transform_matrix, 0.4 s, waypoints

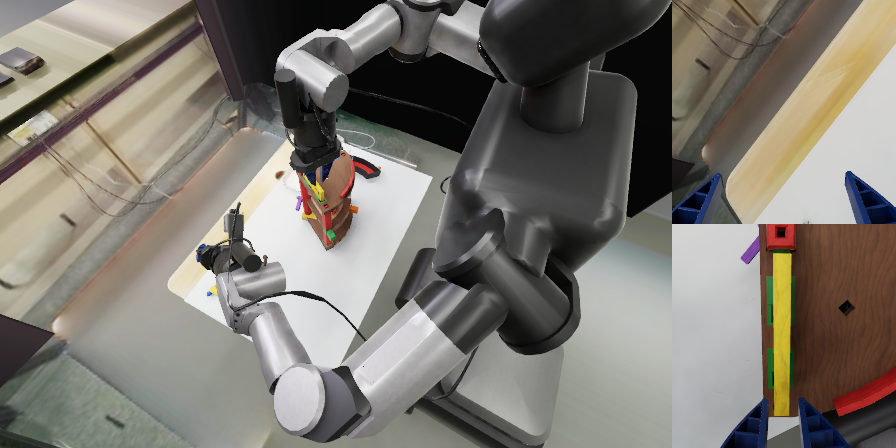R 375 24 299, 3 -3 -100, -50 -87 1, 17. L 552 257 172, 74 -29 -61, -62 -64 -46, 72. Camera 104 436 910, 24 -45 -86, -88 -47 0
right matrix: 0.868 -0.496 0.034 0.375 -0.495 -0.868 -0.034 0.024 0.047 0.013 -0.999 0.299; gripper: 0.017
left matrix: 0.255 -0.623 0.740 0.552 -0.716 -0.636 -0.289 0.257 0.650 -0.456 -0.608 0.172; gripper: 0.072

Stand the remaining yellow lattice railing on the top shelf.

right matrix: 0.868 -0.495 0.035 0.374 -0.494 -0.869 -0.034 0.023 0.047 0.012 -0.999 0.299; gripper: 0.016
left matrix: 0.642 -0.457 0.615 0.539 -0.514 -0.852 -0.097 0.295 0.569 -0.254 -0.782 0.130; gripper: 0.073
